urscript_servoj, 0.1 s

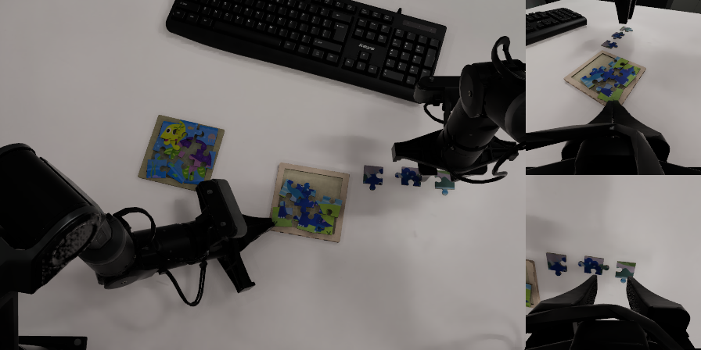R joints 9 108 -59 2 52 4, 299 -248 43, -7 2 -100, 4 -100 -2, 40. L joints -41 122 -22 26 -61 -1, 219 4 15, 35 -77 -53, -91 -42 0, 0. Camera 7 -9 852, 33 2 -94, 3 -100 -1
servoj([0.1601, 1.8910, -1.0378, 0.0308, 0.9034, 0.0710]) # right
rq_move(154) # right
servoj([-0.7119, 2.1239, -0.3853, 0.4607, -1.0577, -0.0097]) # left
rq_move(255) # left

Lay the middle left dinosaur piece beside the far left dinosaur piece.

servoj([0.2807, 1.8961, -1.0614, 0.0345, 0.9275, -0.0275]) # right
rq_move(156) # right
servoj([-0.7135, 2.1133, -0.3906, 0.4656, -1.0140, -0.0256]) # left
